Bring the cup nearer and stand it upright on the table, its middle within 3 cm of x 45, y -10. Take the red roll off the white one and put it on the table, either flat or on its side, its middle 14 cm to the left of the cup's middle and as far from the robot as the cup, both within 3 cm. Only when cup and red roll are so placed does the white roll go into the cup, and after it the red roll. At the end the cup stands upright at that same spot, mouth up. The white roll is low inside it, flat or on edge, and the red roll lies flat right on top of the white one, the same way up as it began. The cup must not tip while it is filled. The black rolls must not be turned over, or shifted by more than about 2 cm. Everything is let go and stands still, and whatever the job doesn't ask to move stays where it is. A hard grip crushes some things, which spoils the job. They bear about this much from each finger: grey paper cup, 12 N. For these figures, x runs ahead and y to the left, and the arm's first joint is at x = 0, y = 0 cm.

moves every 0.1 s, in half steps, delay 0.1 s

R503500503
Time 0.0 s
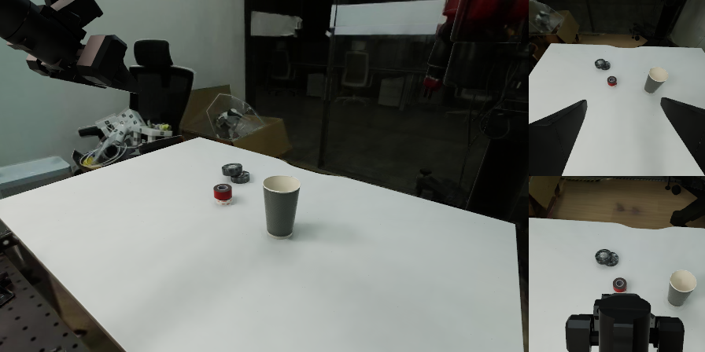C525 R440519376542562566584500446087

R515502511497502501500
R530506523495504503500
R548510533493506502500
R562518542491508503500
R576526551489510503500
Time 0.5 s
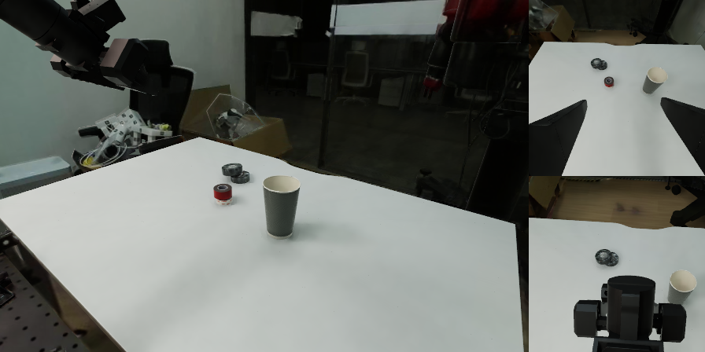C525 R449522383543566561582499443087

R587536556489512503500
R594550554488512504500
R599562552487512506500
R601574551485512506500
R601582546486512504500
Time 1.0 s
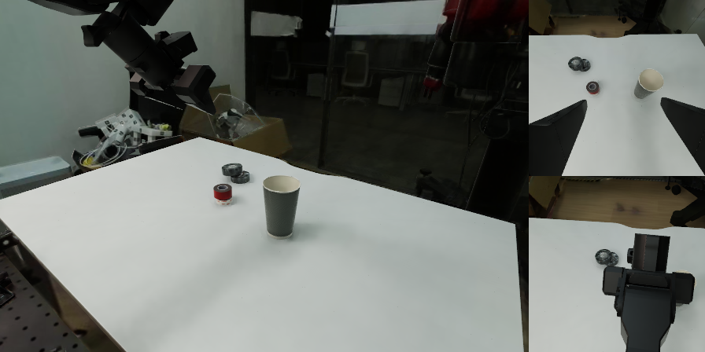C525 R472536396546575548576495435087

R597588537486512504500
R588596527487510506500
R577592521490510505500
R567586514491508503500
R554572508492508504500
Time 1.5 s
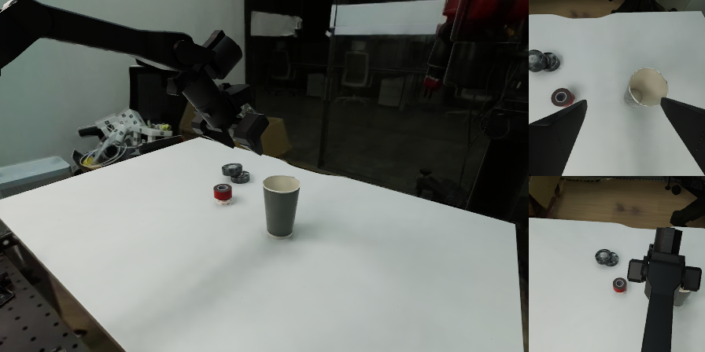C525 R493560403546581535570491429087

R539556504495506503500
R522532503
R508512501
hold
hold
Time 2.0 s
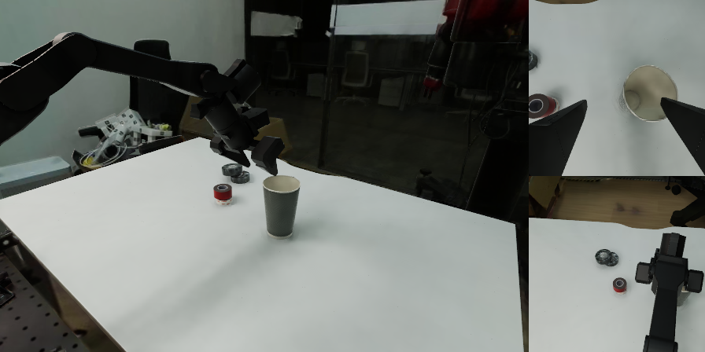C525 R498568403546583532569490428087

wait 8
R507508504500500500460
R515516507500500500460
R518520508501500498460
R516520508501500498477
R511512506
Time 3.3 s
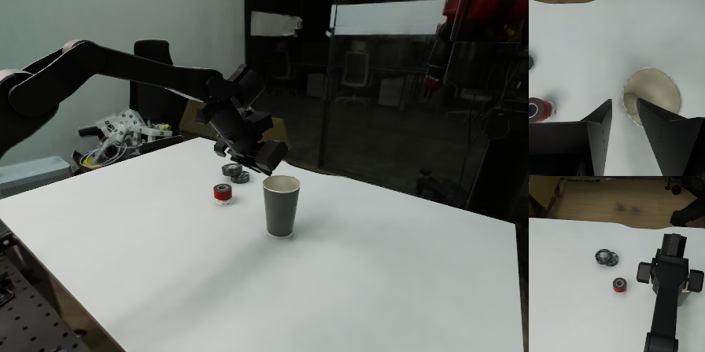C525 R501571405547582533568490428028

R507514504
R509514505
R510514508
R511514506
R509512503
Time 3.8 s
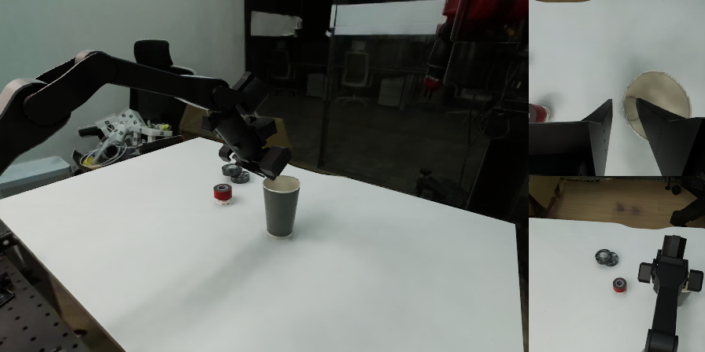C525 R503575406547582533568489428028

R506510502
R504506501500500500479
R502500501500500500479
R502500501500500500493
hold
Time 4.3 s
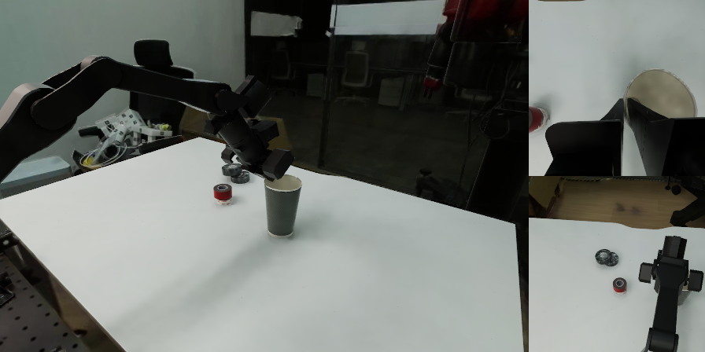C525 R504576407547582533568490428004

hold
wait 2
R501490498
R500476500
R500470500
R500470500
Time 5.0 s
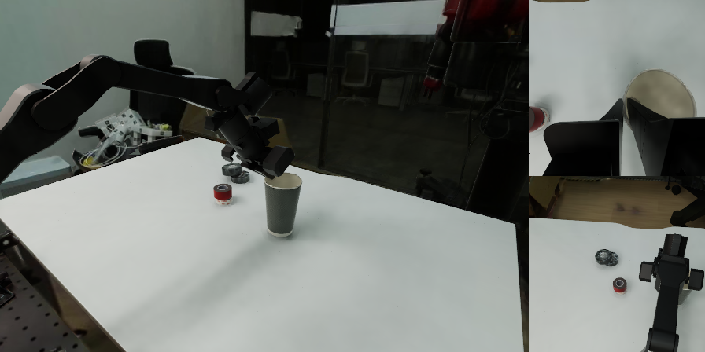C525 R504573407547582532568490428005

R500480500
R499490502
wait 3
R498500499
R488498498
R477494492
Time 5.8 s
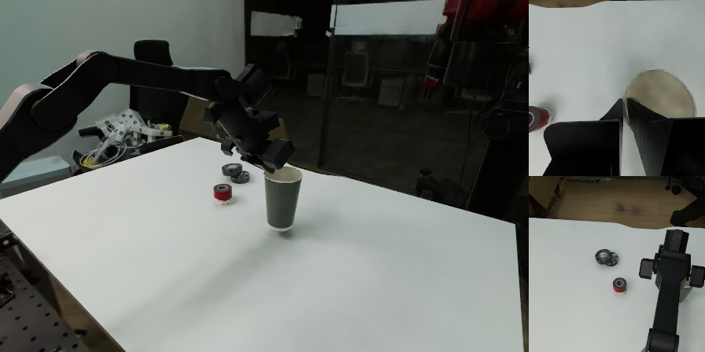C525 R503571406546582532569490428005

R466494489
R457496484
R449498477
R442500472
R435502466
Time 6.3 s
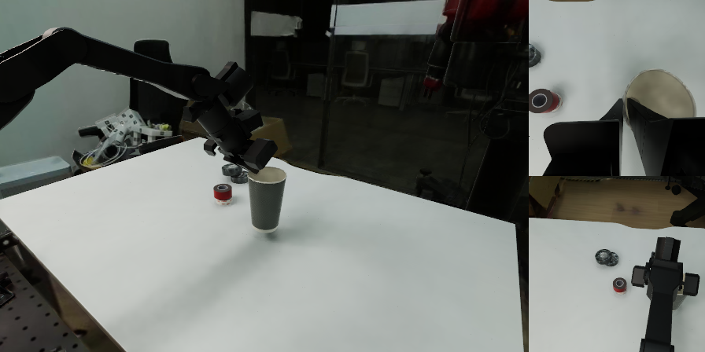C525 R492569402546582533569490428005

R433506461
R434508459
R437512460
R444512460
R451512465
